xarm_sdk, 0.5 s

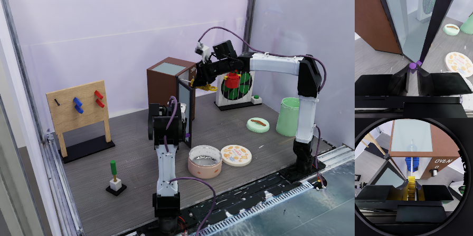R 433 -52 273, 77 46 -45, 52 -86 0, 19. L 343 67 110, 65 -73 -21, -75 -66 1, 16. Camera -624 606 853, 75 -40 -52, -47 -88 0
right.set_servo_cartesian([433.3, -52.1, 272.7, 179.7, -63.4, 31.4])
right.set_gripper_position(185)
left.set_servo_cartesian([342.9, 67.0, 109.7, 177.9, -78.0, -46.5])
left.set_gripper_position(156)

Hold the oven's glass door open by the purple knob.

right.set_servo_cartesian([392.8, -78.7, 269.1, 179.8, -62.6, 31.4])
right.set_gripper_position(0)
left.set_servo_cartesian([342.8, 67.0, 109.7, 177.9, -78.0, -46.5])
left.set_gripper_position(2)
